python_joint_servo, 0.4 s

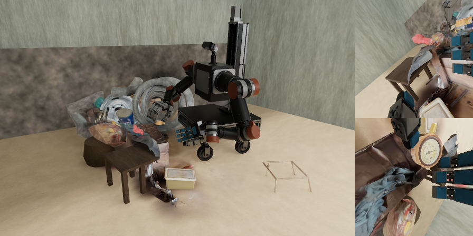R joints 147 -95 -7 50 -95 -37 -38, 483 23 365, 38 6 -92, -89 -26 -39, 45, tips -99 -59 140, -111 -129 142, -75 -130 133, -49 -146 130. L joints -86 -59 -111 105 -92 -106 -16, 416 379 340, 99 0 -12, 0 -100 -3, 113, tips -103 45 145, -140 179 140, -109 193 139, -78 205 138. Camera 943 1739 1035, -32 -88 -34, -94 34 0
right.servo_j([2.563, -1.651, -0.130, 0.872, -1.650, -0.653, -0.655])
right.gripper.move(0.045)
right.move_thumb(-0.099, -0.059, 0.140)
right.move_index(-0.111, -0.129, 0.142)
right.move_middle(-0.075, -0.130, 0.133)
right.move_ring(-0.049, -0.146, 0.130)
left.servo_j([-1.508, -1.037, -1.931, 1.834, -1.610, -1.858, -0.272])
left.gripper.move(0.113)
left.move_thumb(-0.103, 0.045, 0.145)
left.move_index(-0.140, 0.179, 0.140)
left.move_middle(-0.109, 0.193, 0.139)
left.move_ring(-0.078, 0.205, 0.138)

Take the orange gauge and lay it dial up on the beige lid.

right.gripper.move(0.043)
left.servo_j([-1.496, -1.087, -1.888, 1.860, -1.544, -1.799, -0.231])
left.gripper.move(0.115)
